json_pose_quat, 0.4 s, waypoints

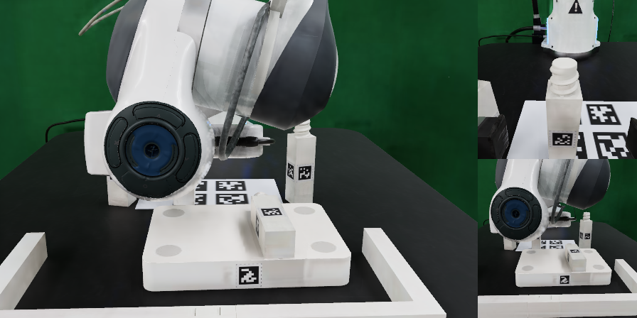R 397 -63 109, -97 8 -22, 8 100 0, 66. Camera 1014 -67 261, -95 12 -28, 12 99 1
{"arm": {"position": [0.397, -0.063, 0.109], "rotation": [0.626, -0.031, -0.779, -0.024], "gripper": 0.066}}

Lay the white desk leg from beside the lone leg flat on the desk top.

{"arm": {"position": [0.342, -0.060, 0.089], "rotation": [0.624, -0.034, -0.781, -0.022], "gripper": 0.067}}
